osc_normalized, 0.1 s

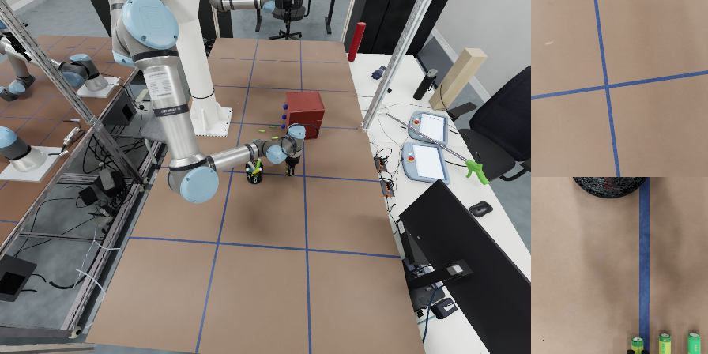R 514 -409 26, 0 0 -100, 1 100 0, 9. L 479 746 289, 12 2 -99, -17 -99 -4, 88. Camera 431 -1133 1009, -4 58 -82, 100 6 0

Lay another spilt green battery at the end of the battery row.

[0.000, 0.000, 0.000, 0.000, 0.000, -0.003, 0.50, 0.000, 0.000, 0.000, 0.000, 0.000, 0.000, -1.00]
